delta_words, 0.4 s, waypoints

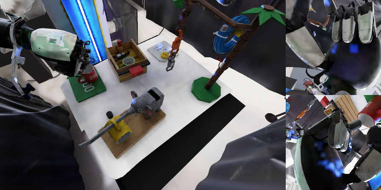R -207 320 306, 8 92 39, -100 7 4, 18, tips 15 93 76, 16 49 80, 15 73 13, 34 72 4, 50 73 -9. L 228 147 386, -21 82 -53, -23 -57 -79, 34, tips 35 -105 68, 35 -44 70, 19 -73 9, 32 -72 -5, 47 -70 -19. Camera 402, 2 85 52, 100 -2 0

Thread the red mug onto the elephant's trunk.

R left 6 away 7 tipaway 2 close 2t500500500i500500500l500500500 L right 0 tipaway 0 open 3t500500500i500500500
